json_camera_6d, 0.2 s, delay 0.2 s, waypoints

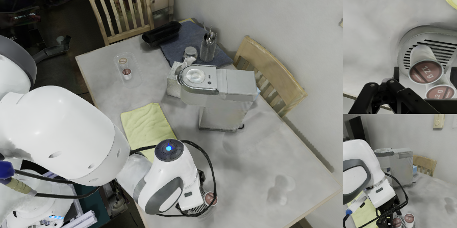R 84 300 765, 26 63 73, 52 -73 45, 74. Camera 888, 0 -52 -86
{"arm": {"position": [0.084, 0.300, 0.765], "rotation": [-0.815, -0.264, 0.516, 0.520, -0.728, 0.447], "gripper": 0.074}}

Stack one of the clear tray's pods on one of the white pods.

{"arm": {"position": [0.054, 0.238, 0.754], "rotation": [-0.886, -0.141, 0.441, 0.370, -0.787, 0.493], "gripper": 0.074}}
